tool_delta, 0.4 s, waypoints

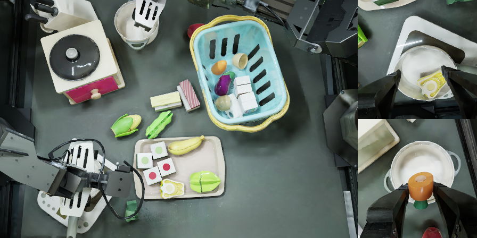R -100 789 459, -41 91 10, 25 1 97, 30. L -211 803 61, 2 100 8, -11 8 -99, 59. Camera 891, -1 97 23, 100 1 0

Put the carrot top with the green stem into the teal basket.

R502504489500501500470 L500500500
